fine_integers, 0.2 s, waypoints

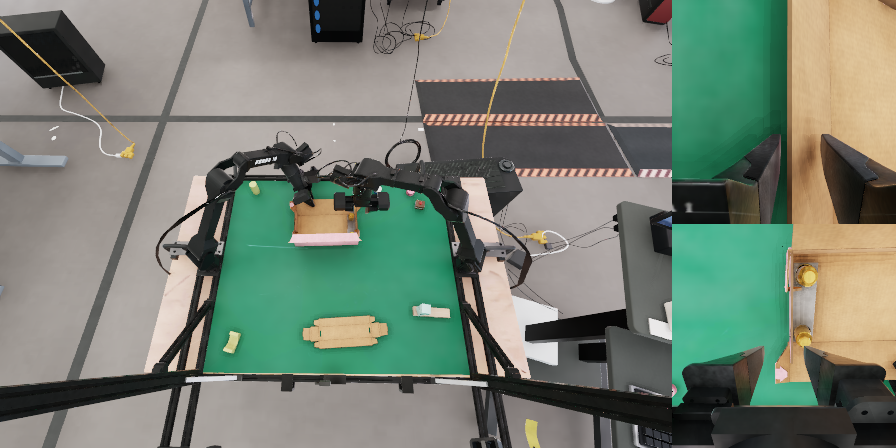R 172 -81 95, 0 1 -100, -1 100 1, 40. L 244 99 26, -46 -46 -76, -85 -3 53, 22. Camera -302 -5 1027, 41 1 -91, 1 -100 -1
17208,-8058,9527,-158,31394,109,3999,24406,9892,2559,18581,-15720,-664,2196

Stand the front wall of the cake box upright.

17210,-8053,9515,-130,31391,120,4130,24197,9856,2476,19029,-16798,840,2172
